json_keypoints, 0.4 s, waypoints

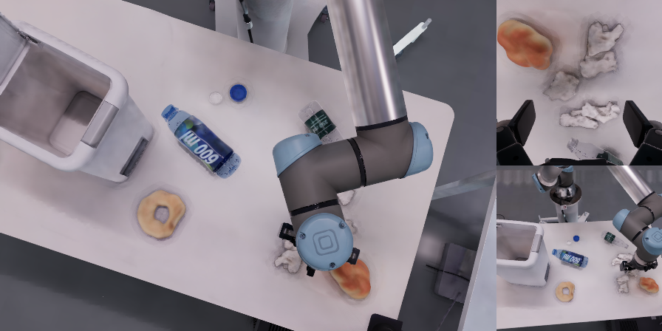R 443 601 153, -6 8 -99, 45 -89 -10, 87. Camera 534 506 1116, -10 -11 -99, -73 68 0
{"arm": {"points": [449.6, 590.9, 272.4, 418.3, 648.0, 158.3, 466.7, 553.4, 147.7]}}

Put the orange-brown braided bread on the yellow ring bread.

{"arm": {"points": [440.8, 667.1, 237.4, 385.8, 690.6, 120.4, 475.6, 633.0, 115.4]}}
